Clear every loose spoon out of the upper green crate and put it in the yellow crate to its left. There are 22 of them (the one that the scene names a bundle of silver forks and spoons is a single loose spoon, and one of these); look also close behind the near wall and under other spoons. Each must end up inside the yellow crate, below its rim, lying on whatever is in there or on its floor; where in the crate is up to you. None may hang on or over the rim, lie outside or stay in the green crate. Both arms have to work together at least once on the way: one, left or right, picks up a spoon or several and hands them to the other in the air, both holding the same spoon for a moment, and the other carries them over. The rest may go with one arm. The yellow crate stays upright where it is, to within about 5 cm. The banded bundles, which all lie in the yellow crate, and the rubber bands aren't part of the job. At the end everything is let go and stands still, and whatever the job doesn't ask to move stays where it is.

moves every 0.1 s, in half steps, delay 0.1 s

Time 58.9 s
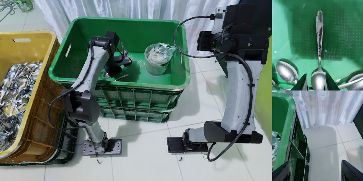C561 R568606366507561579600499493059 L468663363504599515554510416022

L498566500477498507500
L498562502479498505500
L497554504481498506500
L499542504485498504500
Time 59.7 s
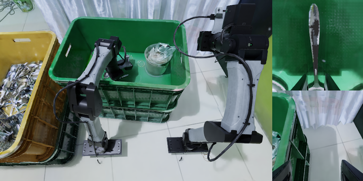C561 R568606366507561579600499493059 L468672363502600503554502416022

L498538502485498504500
L498536500485498504500
L498532500487500504500
L498524498492500503500
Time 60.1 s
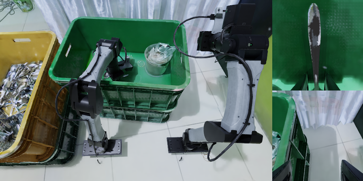C561 R568606366507561579600499493059 L468675363501600500554499416022

L498520498492500503478
L498520498492498503478
L499518496492498503493
L499516496492500503500
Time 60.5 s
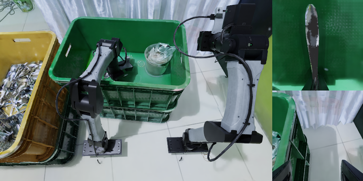C561 R568606366507561579600499493059 L468676364501600500554500416005

L499516496492498503500
L499516496492498503500
L497516495492498503496
L497516495492498503496
L497514495492498503496
L499514496494500503496
L499514496494500503496
L499514496494498503496
L497504495498498502496
L497492495502498500496
L497472495508498499496
L499454496514500498496
L499422496527500494496
L499390496538498491496
L498372498544498490496
L500368500546500490496
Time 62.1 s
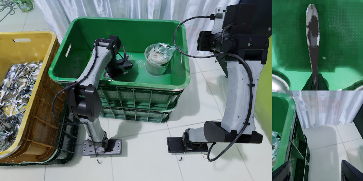C561 R568606366507561579600499493059 L468668363503600509554506416005

L500386502540500491496
L498404500533500492496
L498430500525498495496
L500446500519500496496
